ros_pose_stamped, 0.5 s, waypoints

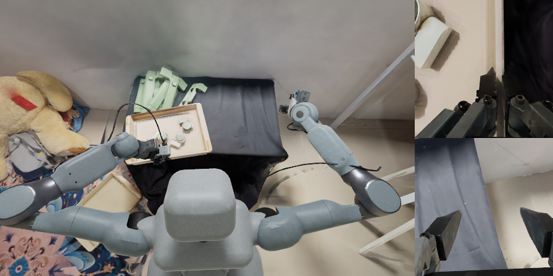R 568 -442 598, 62 -17 -77, -26 -97 0, 64. L 362 158 510, 20 -43 -88, -98 -12 -16, 5. Camera -84 -11 1525, 48 -2 -88, -4 -100 0
right_pose: {position: {x: 0.5683, y: -0.4416, z: 0.5979}, orientation: {x: 0.931, y: -0.123, z: 0.340, w: 0.046}}
right_gripper: {position: 0.0644}
left_pose: {position: {x: 0.3615, y: 0.1579, z: 0.5096}, orientation: {x: 0.715, y: -0.655, z: 0.226, w: 0.095}}
left_gripper: {position: 0.0054}

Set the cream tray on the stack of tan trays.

right_gripper: {position: 0.0647}
left_pose: {position: {x: 0.3314, y: 0.2457, z: 0.5076}, orientation: {x: 0.762, y: -0.606, z: 0.212, w: 0.082}}
left_gripper: {position: 0.0000}
